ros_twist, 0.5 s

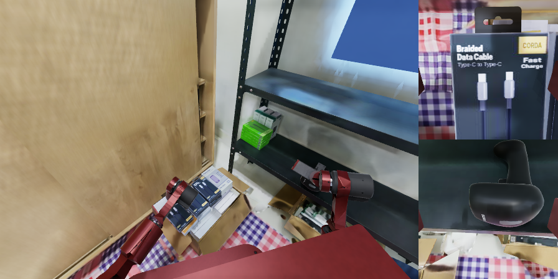R 428 -540 509, 48 -55 -68, -81 -57 -11, 92. L 552 77 293, 26 17 -95, 52 -85 -1, 92. Base. Head -14 40. Camera 89 -14 1088, 74 -18 -64, -24 -97 0

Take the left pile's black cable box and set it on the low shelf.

right_twist: {linear: {x: -0.001, y: 0.275, z: -0.009}, angular: {x: -0.16, y: 0.14, z: 0.63}}
right_gripper: {position: 0.092}
left_twist: {linear: {x: 0.014, y: -0.026, z: -0.005}, angular: {x: 0.00, y: 0.00, z: 0.00}}
left_gripper: {position: 0.092}
cmd_vel: {linear: {x: 0.000, y: 0.000}, angular: {z: 0.000}}
head: {pan: 0.00, tilt: 0.00}
